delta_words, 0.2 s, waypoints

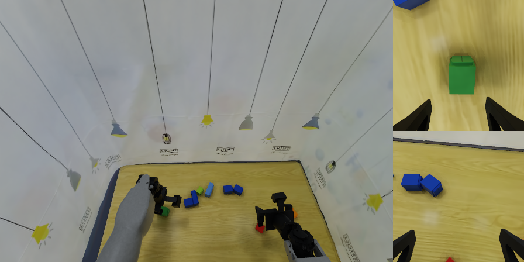R 293 796 267, -11 65 75, 99 1 14, 89. L -155 862 294, 6 100 -2, -17 0 -99, 56. Base. Camera 931, 1 77 64, 100 -1 0

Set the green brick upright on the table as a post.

R right 0 tipaway 0 close 1 L right 20 up 15 near 10 tipaway 2 tipleft 14 open 1 B500500500
